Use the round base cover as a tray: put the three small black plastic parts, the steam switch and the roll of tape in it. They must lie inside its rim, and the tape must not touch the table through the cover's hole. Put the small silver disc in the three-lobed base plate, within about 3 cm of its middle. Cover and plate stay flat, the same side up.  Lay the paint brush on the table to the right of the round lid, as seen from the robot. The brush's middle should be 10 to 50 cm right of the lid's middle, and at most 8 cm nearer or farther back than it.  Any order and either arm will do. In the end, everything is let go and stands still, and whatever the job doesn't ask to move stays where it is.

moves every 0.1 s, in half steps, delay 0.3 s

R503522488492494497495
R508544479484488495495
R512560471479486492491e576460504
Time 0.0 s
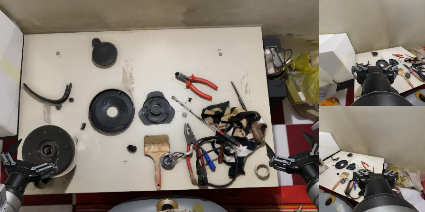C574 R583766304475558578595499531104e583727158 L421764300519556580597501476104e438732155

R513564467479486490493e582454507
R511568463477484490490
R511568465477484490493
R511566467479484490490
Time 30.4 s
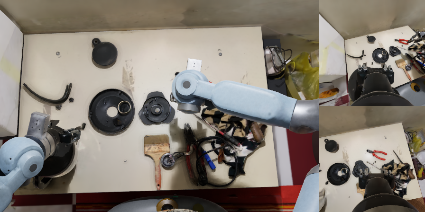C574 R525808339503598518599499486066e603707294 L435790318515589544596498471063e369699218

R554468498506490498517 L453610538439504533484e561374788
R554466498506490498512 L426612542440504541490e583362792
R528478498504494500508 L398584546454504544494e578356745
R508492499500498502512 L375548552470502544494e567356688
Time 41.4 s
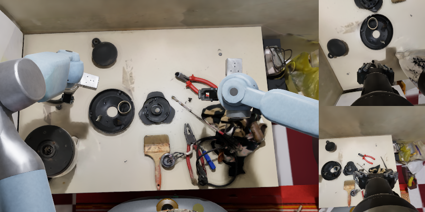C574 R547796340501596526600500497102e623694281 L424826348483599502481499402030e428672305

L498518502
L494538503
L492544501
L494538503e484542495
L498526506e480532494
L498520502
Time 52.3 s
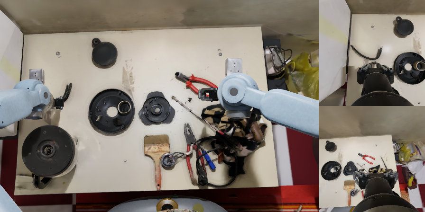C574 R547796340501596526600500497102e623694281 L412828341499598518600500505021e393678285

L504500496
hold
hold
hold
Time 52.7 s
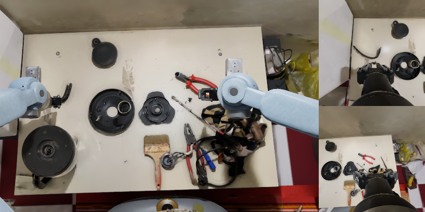C574 R547796340501596526600500497102e623694281 L412823341499598518600500505021e390674282

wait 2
L522498504
L544498508498502500490
L565496513
L567494515500506500490
L567496515502506500490
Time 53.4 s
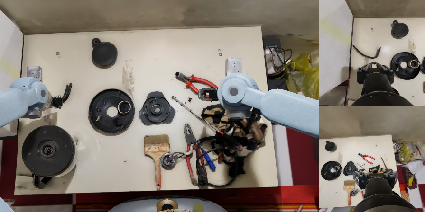C574 R547796340501596526600500497102e623694281 L415823341499598517600500505021e391674283

L569496514500506498490e517516515
L569496514e517518515
L569496516500504498490
L569496516
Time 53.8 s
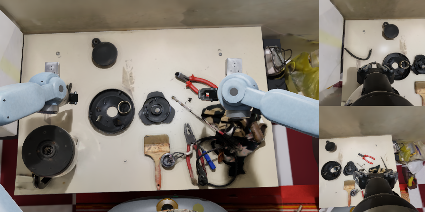C574 R547796340501596526600500497102e623694281 L428822344500598517600500501021e396675288

L565496515502504500490
L567496515500506500490
L567494515
L565498517502504500490e525524516
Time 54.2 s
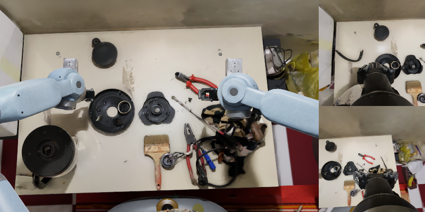C574 R547796340501596526600500497102e623694281 L441821346501598518600500499021e401677291

L563504517e523532514
L542508507
L527520508500502500490
L517530509
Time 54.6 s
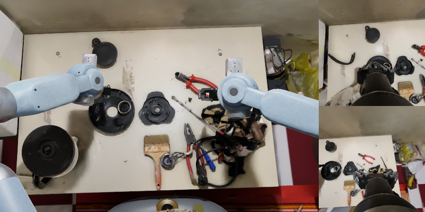C574 R547796340501596526600500497102e623694281 L454821349501598518600500496021e406680295

L522534506
L514520505
L506516504
L504518504
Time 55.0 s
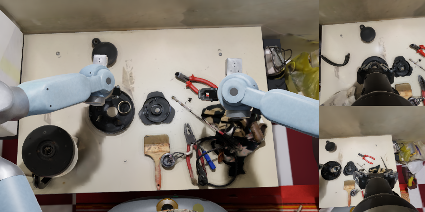C574 R547796340501596526600500497102e623694281 L458826350501598518600500495021e410685297

L502520502e500522498
L502516502e500520498
L500514502
L500512504
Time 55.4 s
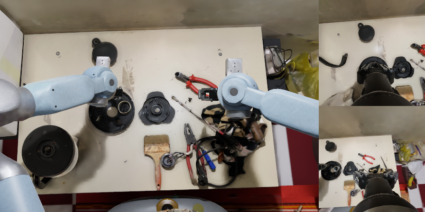C574 R547796340501596526600500497102e623694281 L459830350501598518600500495021e412688298

L504512504
L504512502
L502508502
L502504502500502500514
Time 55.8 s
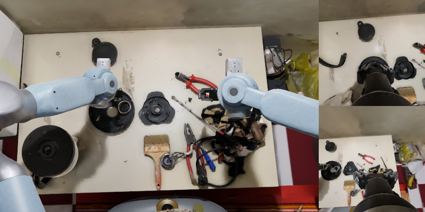C574 R547796340501596526600500497102e623694281 L459832350501598517600500495021e412690298

L502502504500502500509
L502500502500500500507
hold
hold
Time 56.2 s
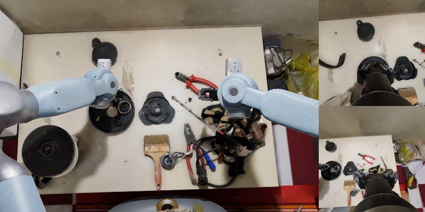C574 R547796340501596526600500497102e623694281 L459833350501598517600500495028e413691298

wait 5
L500458500
L500418500
L515416483
L531438460504500498500e462476479
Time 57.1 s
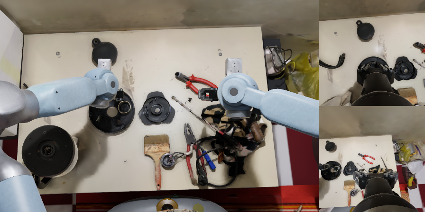C574 R547796340501596526600500497102e623694281 L459831349500599517600501495029e411689297

L541472435e470504479
L546492431502498496500
L546502429
L542502429502498498500
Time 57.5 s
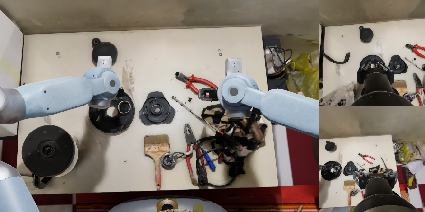C574 R547796340501596526600500497102e623694281 L462818345500598520600501496029e407683295

L542500433
L544500429502500498500
L544500433502500498500e498532494
L544500429502500498500e498538494
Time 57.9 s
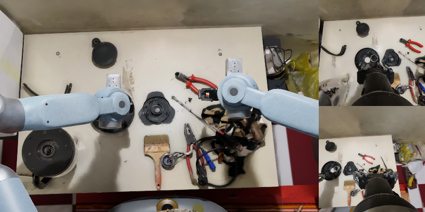C574 R547796340501596526600500497102e623694281 L470818332500598522600500499029e405686294

L544502429502498498500
L544500429502498498500
L546500431502498498505
L544500433502498498505
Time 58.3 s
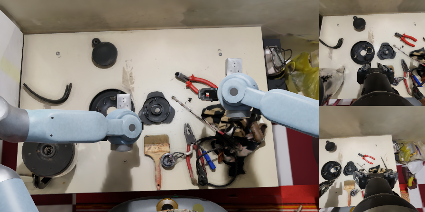C574 R547796340501596526600500497102e623694281 L478818320499597525600500500029e406691294

L544500431e520544502
L542500431502500500500e522548500
L542502431
L544500431502500498500
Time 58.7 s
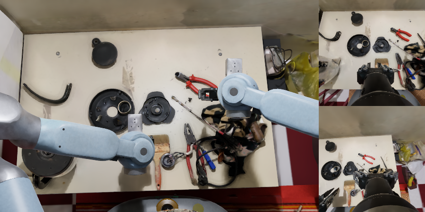C574 R547796340501596526600500497102e623694281 L485818307499596528600500502033e411697296

L526500458
L523506460
L521508466502498500500
L523508460
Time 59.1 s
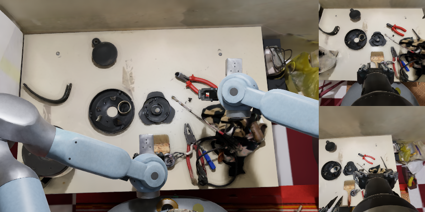C574 R547796340501596526600500497102e623694281 L493818296499596529600500503033e417705296

L514506471
L509512483
L507516487
L505518488502498500500
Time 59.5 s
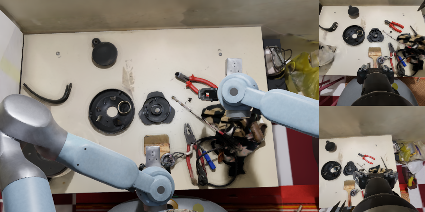C574 R547796340501596526600500497102e623694281 L496819290499595530600500504033e422709297

L505514492
L503512492
L502512494e497520490
L504512494e495522488
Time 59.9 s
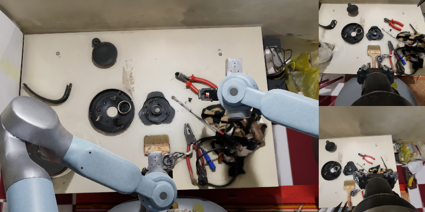C574 R547796340501596526600500497102e623694281 L498822288499595531600500505033e424712297

L503512492
L502508496
L500504500
hold
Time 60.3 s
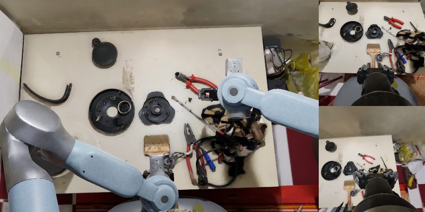C574 R547796340501596526600500497102e623694281 L498824286499595531600500504033e424714295

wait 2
L500520504
L498540504
L496546502
L498540500e494534477
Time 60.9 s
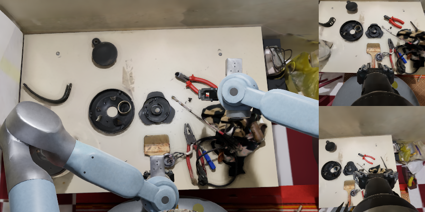C574 R547796340501596526600500497102e623694281 L499826287499595531600500505033e425716295

L502528500e492530477
L498522498
L498510502500498500475
L500502502500500500475
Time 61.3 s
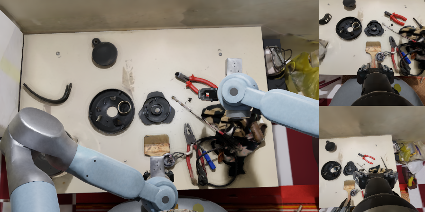C574 R547796340501596526600500497102e623694281 L498833287499595531600500504033e425720292

L502500500500500500482
L502500500500500498488
L502500500500500498488
L500500500500500500488
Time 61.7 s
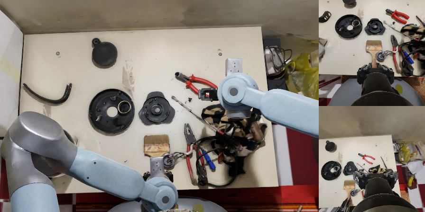C574 R547796340501596526600500497102e623694281 L498835287498595531600500505020e424722291

L500476504
L502454506
L505436512
L503432512e479470508
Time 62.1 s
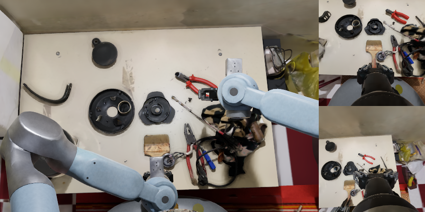C574 R547796340501596526600500497102e623694281 L497834287498595531600501505020e423721291

L503456508e484482503
L504482504
hold
hold
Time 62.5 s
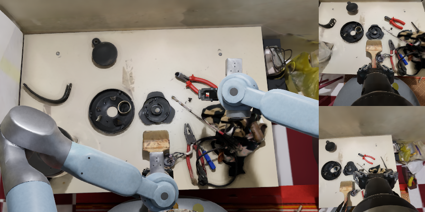C574 R547796340501596526600500497102e623694281 L498823289499595531600500505020e421717293

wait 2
L498492524500506500490
L494484548500514500490
L492478570502516498490
L490478575502516498490
L490480577502518500490
